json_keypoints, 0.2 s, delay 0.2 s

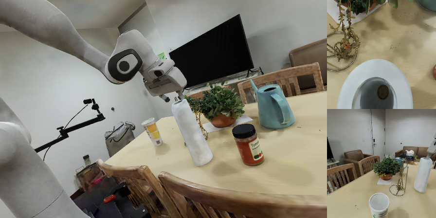R 512 -38 309, 28 3 -96, 9 -100 0, 76. Camera 166 -556 416, 47 86 -21, 76 -51 -40
{"arm": {"points": [478.4, -41.1, 424.0, 507.5, 9.6, 308.8, 515.7, -85.6, 308.6]}}

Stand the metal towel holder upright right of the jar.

{"arm": {"points": [488.1, 3.3, 459.4, 510.6, 57.9, 344.0, 530.9, -38.0, 344.2]}}
